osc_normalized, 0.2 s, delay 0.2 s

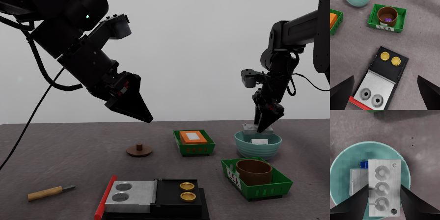R 500 -300 86, 14 24 -96, 98 -16 10, 40. L 247 19 193, 24 -64 -73, -94 -35 1, 83. Camera -224 4 307, 97 -7 -23, -7 -100 0

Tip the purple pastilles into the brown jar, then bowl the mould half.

[0.000, 0.002, -0.002, 0.000, 0.000, 0.000, 0.38, 0.000, 0.000, 0.000, 0.000, 0.000, 0.000, -0.82]
